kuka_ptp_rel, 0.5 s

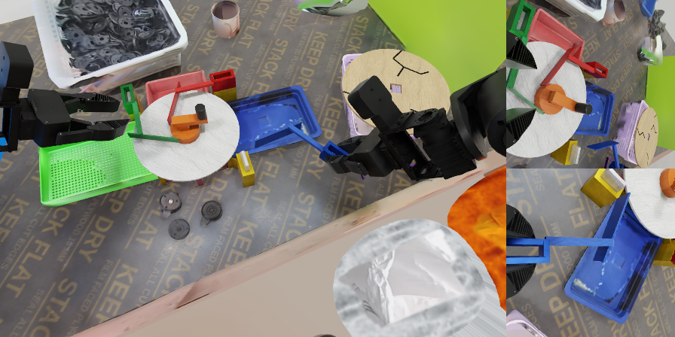R joints -48 -80 46 -128 -107 57 -27, 414 -248 103, 47 27 -84, 49 -87 -1, 26. L joints -87 46 -88 -71 56 16 -56, 603 131 177, 17 -80 -57, -98 -21 0, 44. Camera 169 21 705, 41 -15 -90, -34 -94 0

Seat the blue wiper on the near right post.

R: PTP_REL {A1 -2.00, A2 15.84, A3 0.56, A4 2.94, A5 -22.44, A6 -9.32, A7 -40.96}
R: GRIP(0.6)
L: GRIP(45.3)
